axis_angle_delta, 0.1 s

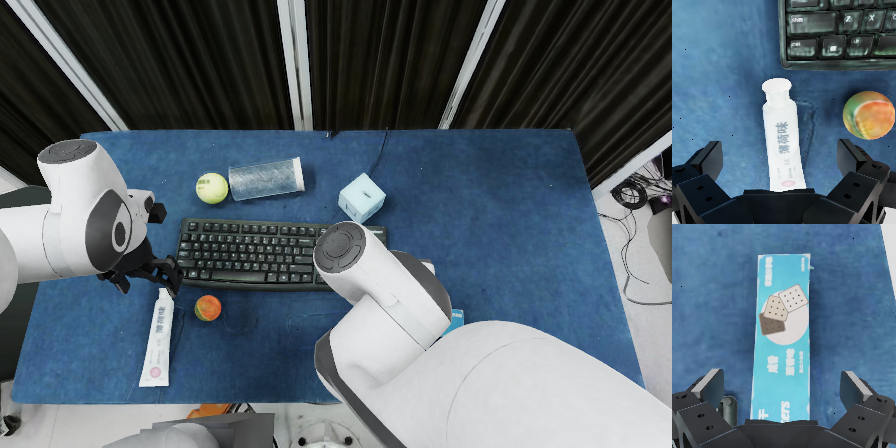R 259 -138 93, -5 -35 -93, -99 12 1, 85. L 300 325 91, -33 0 -95, -8 -100 3, 85. Camera 109 -15 873, 38 -1 -92, 0 -100 1

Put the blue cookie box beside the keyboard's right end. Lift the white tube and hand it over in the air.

right position: 0.1 -0.1 -0.3; rotation: -0.97 -0.22 0.08 0.4
left position: 0.1 0.1 -0.5; rotation: 0.46 0.00 0.89 1.0
